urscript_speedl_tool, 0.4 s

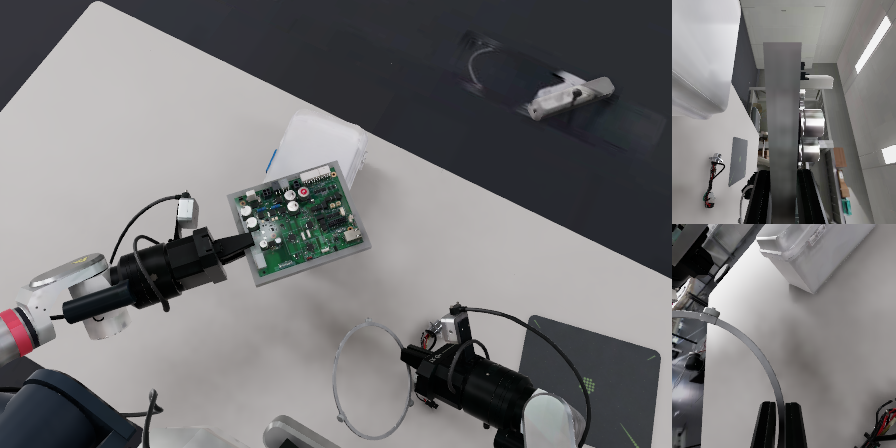R 124 970 129, -75 49 45, 66 59 45, 5. L -141 873 288, 94 2 34, 2 -100 0, 15. Camera 1102, 0 94 35, 100 0 0

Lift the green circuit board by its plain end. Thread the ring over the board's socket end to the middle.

speedl(in_tool([-0.002, -0.037, -0.096, 0.15, 0.42, 0.54]), a=5) # right
rq_move(255) # right
speedl(in_tool([-0.085, 0.055, 0.003, 0.01, -0.51, 0.01]), a=5) # left
rq_move(255) # left
